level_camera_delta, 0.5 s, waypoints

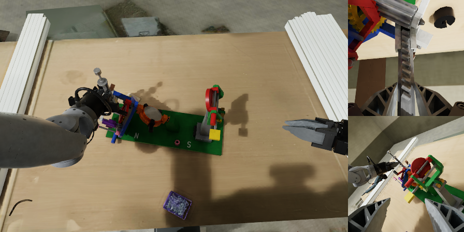R 252 416 190, -83 35 43, 55 62 56, 42. L -218 556 382, 13 49 86, -99 -1 15, 20. Camera 757, 0 89 46, 100 0 0

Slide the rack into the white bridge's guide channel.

R500500500501500499499 L500508500500500500480
